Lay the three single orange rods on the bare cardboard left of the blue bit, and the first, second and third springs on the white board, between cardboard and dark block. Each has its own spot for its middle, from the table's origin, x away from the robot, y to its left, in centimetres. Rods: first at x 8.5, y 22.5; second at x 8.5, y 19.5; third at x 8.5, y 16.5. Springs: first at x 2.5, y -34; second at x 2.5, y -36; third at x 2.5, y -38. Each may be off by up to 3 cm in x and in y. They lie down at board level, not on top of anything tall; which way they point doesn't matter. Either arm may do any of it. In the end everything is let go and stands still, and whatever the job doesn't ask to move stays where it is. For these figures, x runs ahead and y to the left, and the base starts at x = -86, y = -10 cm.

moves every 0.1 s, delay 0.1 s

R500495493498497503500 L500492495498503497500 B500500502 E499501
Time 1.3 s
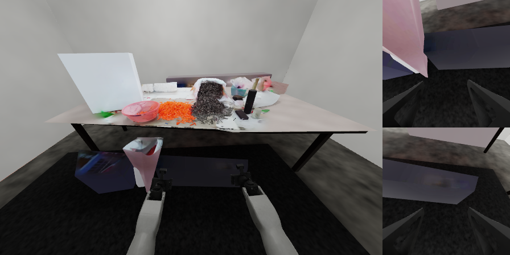C534 R585687368504561579599487505089e583656216 L448692361492565576599514499089e456656211 E500533

R502491485495494505500 L498482490497506494500
R504487480494493506500 L495477487497507494500
R512488479494494505500 L490476488498506495500
R508488479495493506500 L495477487497507494500
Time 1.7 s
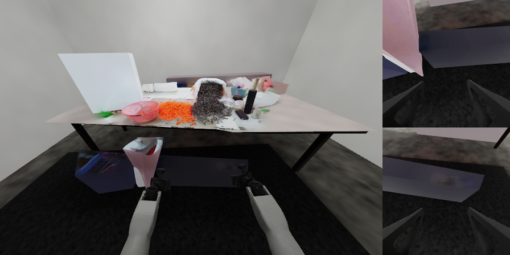C534 R584683363493566575599496512090e587655214 L448687357503568573600504491089e451655209 E500533

R505488479495493506500 L497477487497507493500
R496491478493498502500 L504482485495502498500
R488493478492503499500 L512487482494497502500
R476493478492504499500 L524490480493495501500
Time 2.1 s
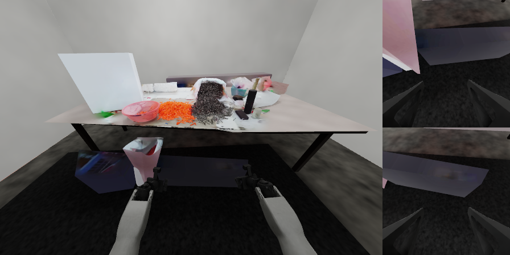C534 R585679356487571569599503516090e595654211 L448681352511572569599497487089e443654207 E500533

R473494474491503499500e586473505 L530491475491497501500e412472506
R489492471489506494500e588469512 L514489472489494506500e413469513
R481492466487506495500e574471515 L519488468488494506500e426471517
R472491463486505496500e556476518 L530488464486495504500e444476519
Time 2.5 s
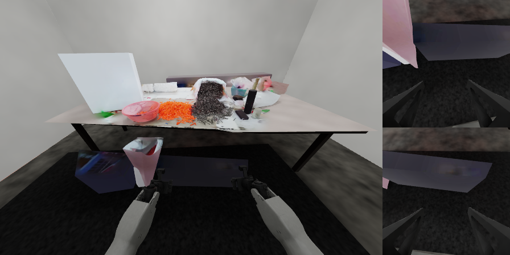C534 R577677351489575565599504511090e609650211 L456679347508576564600496493089e429649207 E500533

R473490462486506496500e538483518 L530487464486494504500e463483519
R472490463486506496500e522490516 L529486465487494504500e479490518
R472489467487505496500e494493503 L530485468488495504500e507493503
R481469478495501500500 L521466478496499500500
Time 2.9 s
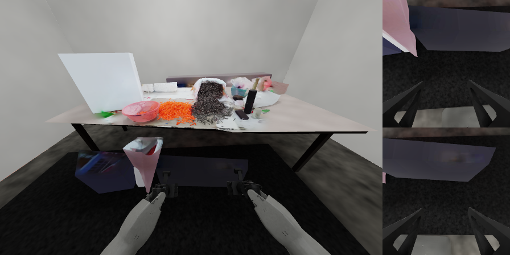C534 R568675339497584554600501504090e620645215 L465677336500585552600499501089e418644211 E500533

R489470491498500502500 L513466492499501498500
R498480498497501499500 L501477499497499502500
R504472498499500499500 L495469500500500502500
R501474498499500500500 L500470500500500501500
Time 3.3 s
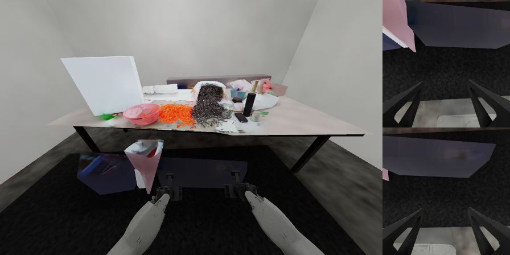C534 R564673335497586550600502502090e617644214 L470675331501587549600498501089e421644210 E500533

R499480499497501499500 L502476500497499502500
R501471497499500500500 L500467499500501499500
R499474497498499501500 L502470499499501500500
R499480499497500499500 L502476500497499502500
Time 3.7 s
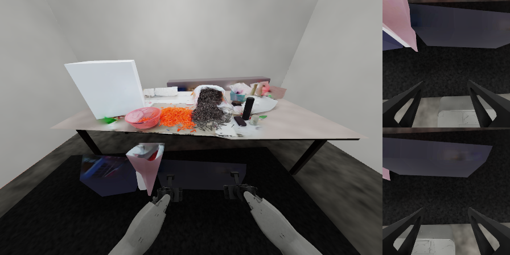C535 R562676333497587549600502502090e614646213 L469678330502588548600498500089e419646209 E500533

R502471498499500500500 L499467499500500500500
R502474498499500500500 L501470499499500500500
R501480499497501498500 L502477500498499502500
R500472496499499500500 L500467499500501500500
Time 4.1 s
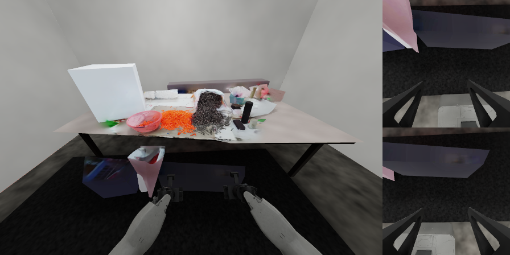C534 R560679334498588548600502502090e613647214 L468681332501588547600498501089e417647211 E500533

R500474498498500500500 L502470499499501500500
R499480499497501499500 L501476501497500502500
R501471498499500500500 L499468500500500501500
R500473497498500500500 L501470499500500500500
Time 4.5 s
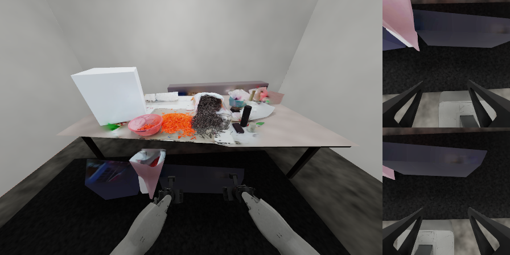C534 R562683335498589546600501501090e614647215 L470685332501590544600498501089e420647212 E500533

R499480498497500499500 L502476500498499501500
R501472497499499500500 L500467499500501500500
R501474497498500500500 L503470499499501500500
R501480499497501499500 L502476501498500502500
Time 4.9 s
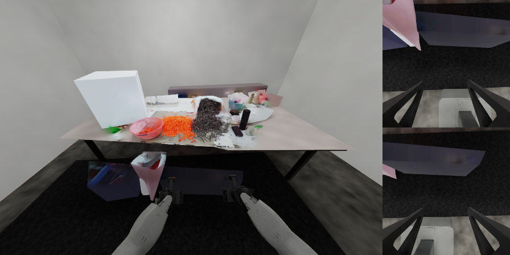C534 R558683332498590544600502500090e609646213 L467685330502590543600498500089e416646212 E500533

R501471497499500501500 L500467499500500500500
R500473497497500499500 L501470499499500500500
R499480499 L502477501498500501500
R500472497499500500500 L500468500500501500500
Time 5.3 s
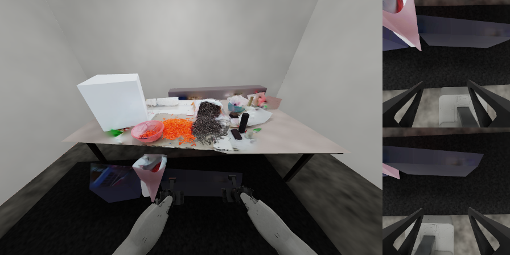C535 R560694332497590543600502503090e614655215 L470696328500591542600498502089e422655209 E500533

R502473498497501499500 L501470499500500500500
R500480499 L502476501498500502500
R500472497499499501500 L500467499499501500500
R500473497497501500500 L502469499497500501500
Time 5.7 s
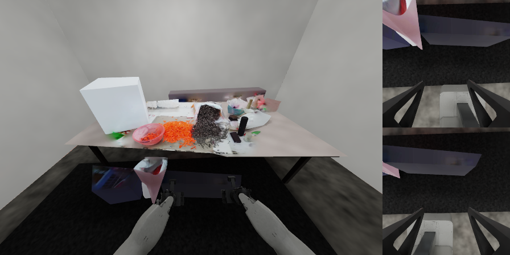C534 R560688331499591541600501501090e612646214 L470690328501592539600499501089e420645211 E500533

R500459497500499502500 L502455499502501498500
R501472497499499500500 L499467500500500500500
R502482498496501497500 L499478501497499503500
R503471497499500500500 L501467499500501500500
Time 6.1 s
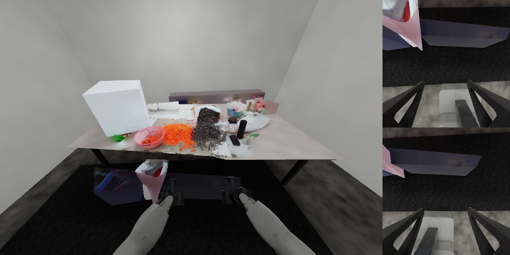C535 R558695329497592540600503503090e612653213 L470696327502592539600498501089e420653210 E500533

R500473498498500501500 L502470499499501500500
R500479500497501498500 L502476501497499502500
R501471498499500500500 L498468500500500500500
R501474497499500500500 L501470499499500500500
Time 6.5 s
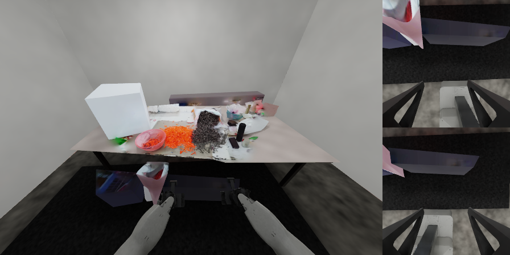C535 R557696329497592538600502503090e611651214 L469698325501593536600498502089e420651209 E500533

R499481498496500499500 L503476500497500502500
R502472497499499500500 L500468499500501500500
R502473498499500500500 L501470499500501500500
R500479499497501498500 L502476501497499502500
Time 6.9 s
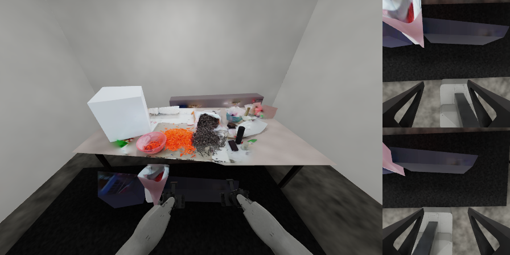C534 R558693328497593537600502503090e611647214 L471695325502594535600498501089e421647209 E500533

R501472497499500500500 L500468500499500500500
R500474497498500501500 L502470499499501500500
R500480499497501499500 L503476501498500502500
R502471498499500500500 L500467500500501501500
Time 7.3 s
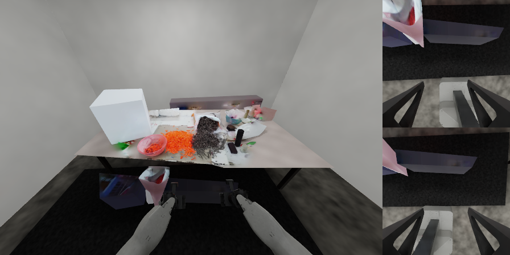C535 R556695328497594535600502501090e609647214 L470697325502594533600498500089e419646211 E500533

R500474497498500500500 L500470500499500500500
R498480498497500499500 L503476501497500501500
R501472497499500500500 L500468499500501500500
R501473498499500500500 L502470499499500500500
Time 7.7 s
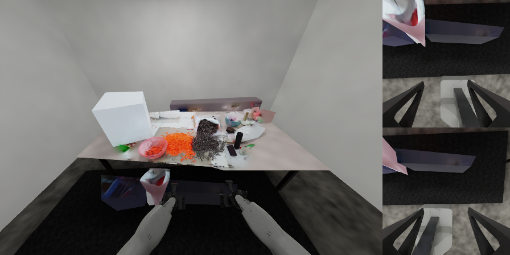C535 R559699331498595533600502502090e612647219 L473701328501595531600499501089e424647215 E500533

R499480499497500499500 L503476502498499502500
R501472497498500500500 L500468500500500500500
R501473498497501499500 L502469499499501500500
R500480500 L503477500498500501500
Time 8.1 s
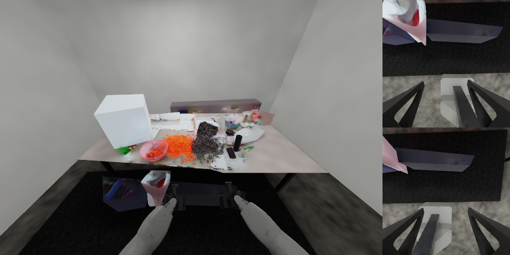C534 R554700327498595531600502501090e606648215 L470702324501595530600498501089e420648212 E500533

R501493499497501499500 L498489502498499503500
R500496498 L500492502
R501497499 L502493502
L501495502
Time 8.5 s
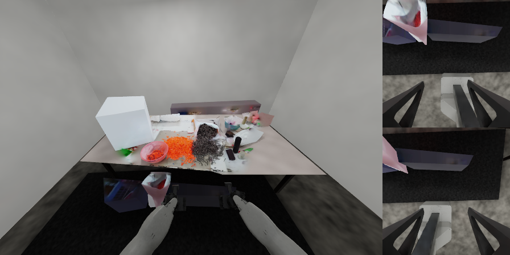C535 R556709325499596529600501500090e607653213 L471711323500596528600500502089e422653211 E500533

L501496501
L500497501
L500497501
L500497500
L500498500
hold
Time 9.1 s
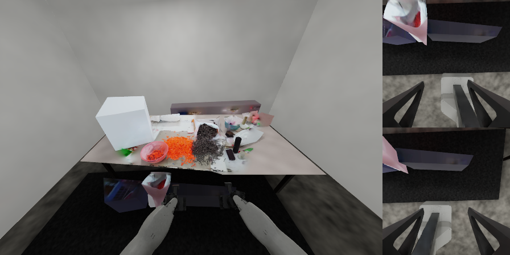C535 R556709325499596529600501500090e607653214 L471710323500596529600500501089e422653211 E500533

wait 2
B505500500
B510500500
B515501500
B518501500
B520501500
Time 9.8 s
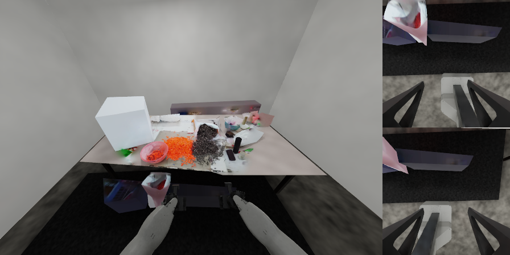C534 R558707328499596529600501502090e610651217 L473708324500596529600500502089e426651212 E500533

B520501500
B520501500
B520501500
B520501500
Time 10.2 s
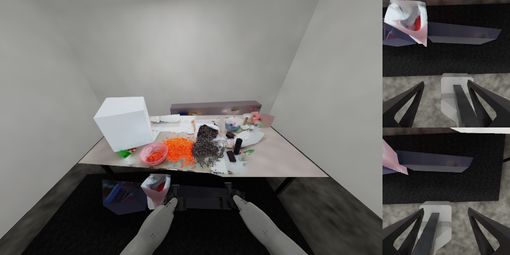C535 R559704327499596529600501500090e610648215 L474706325500596529600500501089e425648213 E500533

B520501500
B520501500
B520502500
B520502500
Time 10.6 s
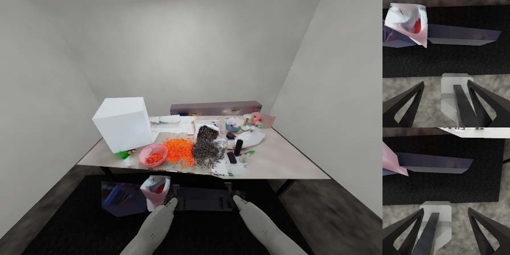C535 R556706325499596529600501500090e606650213 L471707323500596529600500501089e422650212 E500533

B520502500
B520502500
B520502500
B519502500
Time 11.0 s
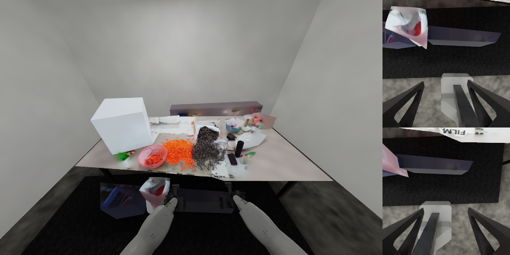C535 R556707327499596529600501500090e607651215 L471708325500596529600500501089e422651213 E500533

B519502500
B519502500
B520502500
B520502500
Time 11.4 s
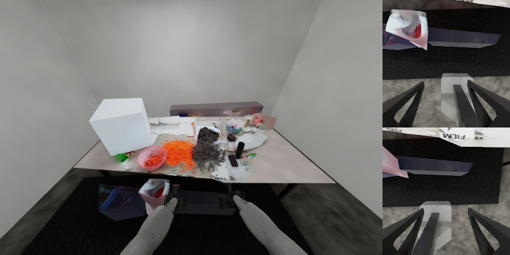C535 R557705328499596529600501500090e608649216 L472706326500596529600500501089e423649214 E500533

B520502500
B520502500
B520502500
B520502500
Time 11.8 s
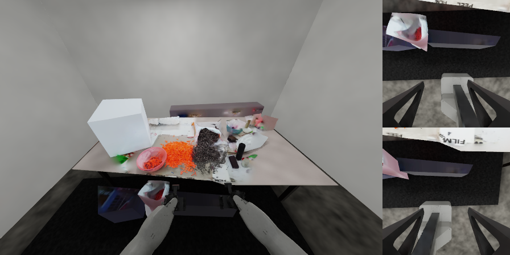C534 R556705324499596529600501501090e607649212 L471707321500596529600500502089e422649209 E500533

B520502500
B520502500
B520502500
B520503500
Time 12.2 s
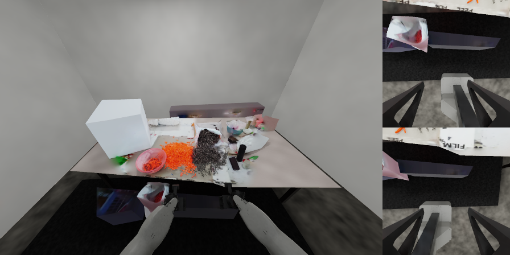C534 R555707327499596529600501500090e605651216 L470708325500596529600500501089e421651213 E500533

B520503500
B520503500
B520502500
B519502500
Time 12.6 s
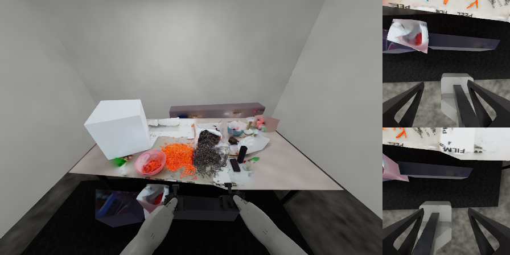C534 R558705328499596529600501501090e609649217 L473706326500596529600500501089e424649214 E500533

B519502500
B519502500
B520502500
B520502500
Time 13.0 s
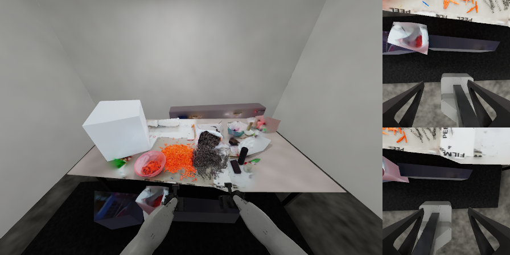C534 R558705329499596529600501502090e611649218 L473706325499596529600500503089e426649213 E500533

B520502500
B520502500
B520502500
B520502500
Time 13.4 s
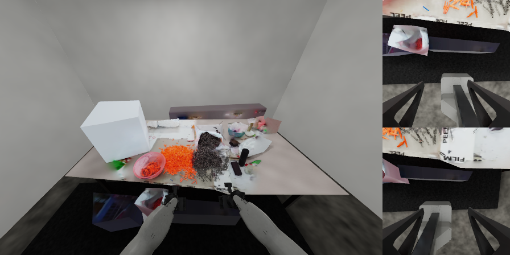C534 R557706329499596529600501502090e610650218 L472707325499596529600500503089e425650212 E500533

B520502500
B520502500
B520502500
B520503500
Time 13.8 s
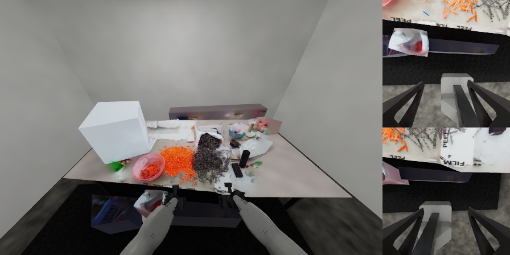C534 R553702324499596529600501500090e604646213 L468703322500596529600500501089e419646210 E500533

B520503500
B520503500
B520502500
B519502500
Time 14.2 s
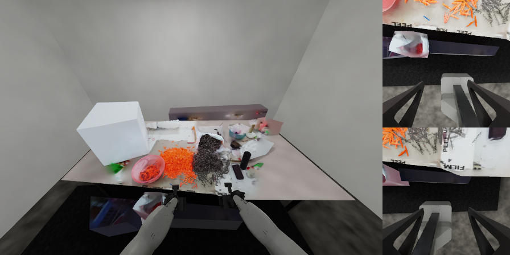C535 R556707324499596529600501501090e607651213 L471709321500596529600500502089e422651209 E500533

B519502500
B519502500
B520502500
B520502500
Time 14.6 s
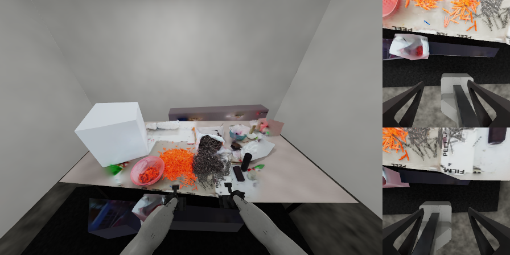C535 R556707326499596529600501501090e607651215 L471709324500596529600500502089e423651212 E500533

B520502500
B520502500
B520502500
B520502500
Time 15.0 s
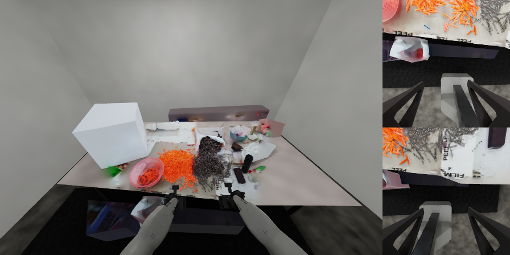C534 R554705323499596529600501500090e604649212 L469706321500596529600500501089e419649210 E500533

B520502500
B520502500
B520502500
B520503500
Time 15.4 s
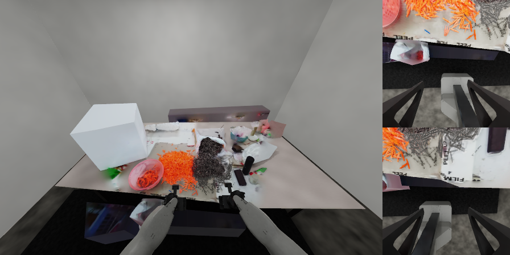C534 R556707326499596529600501500090e606651214 L471708324500596529600500501089e422651213 E500533

B520503500
B520503500
B520502500
B520502500
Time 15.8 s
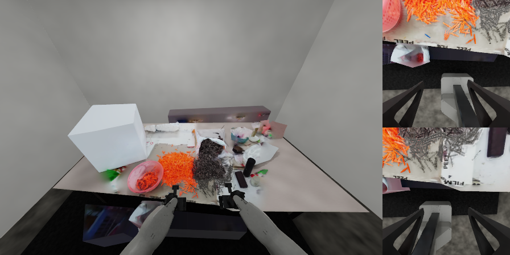C535 R551703327499596529600501500089e602647215 L466704324500596529600500501089e417647212 E500533

B520502500
B519502500
B519502500
B519502500
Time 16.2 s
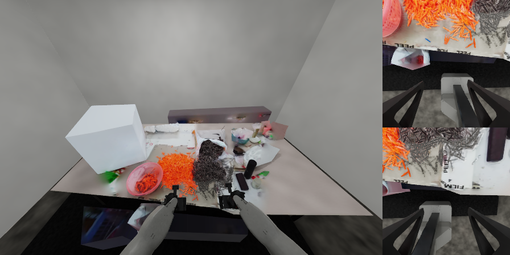C535 R556709324499596529600501500089e607653213 L471710322500596529600500501089e422653210 E500533

B520502500
B520502500
B520502500
B520502500
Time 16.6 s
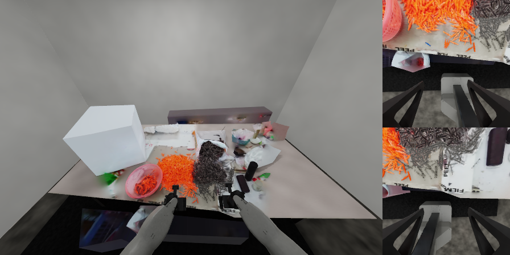C534 R555707327499596529600501501089e606651215 L470708324500596529600500501089e422651212 E500533

B520502500
B520502500
B520502500
B520503500
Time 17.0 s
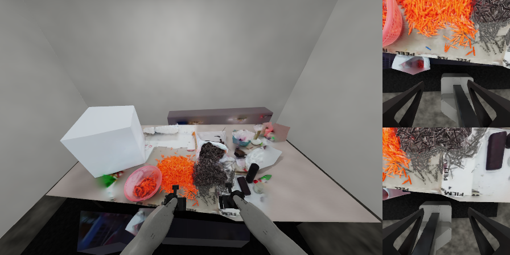C534 R557706325499596529600501500089e607650213 L472707323500596529600500501089e422650212 E500533

B520503500
B520503500
B520502500
B520502500
